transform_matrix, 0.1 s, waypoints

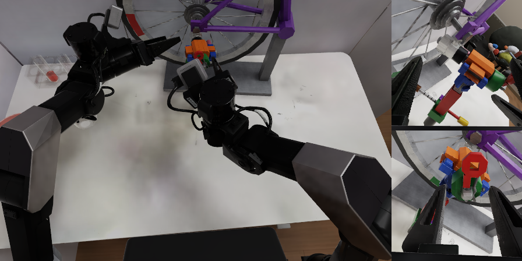R 449 -47 248, 98 9 -17, 16 -87 47, 45. L 524 35 263, 47 -88 -3, -68 -38 63, 98. Camera 87 -3 696, 42 -3 -91, -7 -100 0
right matrix: 0.107 0.162 0.981 0.449 0.487 -0.869 0.090 -0.047 0.867 0.469 -0.171 0.248; gripper: 0.045
left matrix: 0.563 -0.680 0.470 0.524 0.274 -0.383 -0.882 0.035 0.780 0.625 -0.029 0.263; gripper: 0.098

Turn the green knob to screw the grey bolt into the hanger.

right matrix: 0.105 0.159 0.982 0.460 0.489 -0.868 0.088 -0.046 0.866 0.471 -0.169 0.245; gripper: 0.046
left matrix: 0.563 -0.680 0.470 0.524 0.274 -0.382 -0.882 0.035 0.780 0.625 -0.029 0.263
